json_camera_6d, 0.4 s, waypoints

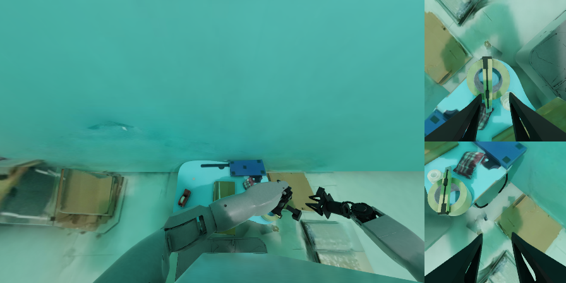R 537 330 739, -42 14 90, 71 -56 42, 45. L 336 359 719, 18 72 67, -68 58 -44, 43. Base. Camera 932, 0 -60 -80
{"right": {"position": [0.537, 0.330, 0.739], "rotation": [-0.566, -0.813, -0.136, 0.709, -0.565, 0.422], "gripper": 0.045}, "left": {"position": [0.336, 0.359, 0.719], "rotation": [0.709, 0.382, -0.592, -0.682, 0.583, -0.441], "gripper": 0.043}, "base": [0.000, 0.000, 0.000]}

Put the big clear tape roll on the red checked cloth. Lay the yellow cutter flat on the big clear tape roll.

{"right": {"position": [0.537, 0.330, 0.739], "rotation": [-0.565, -0.813, -0.137, 0.710, -0.565, 0.420], "gripper": 0.045}, "left": {"position": [0.311, 0.348, 0.696], "rotation": [0.712, 0.386, -0.586, -0.681, 0.583, -0.443], "gripper": 0.043}, "base": [0.000, 0.000, 0.000]}
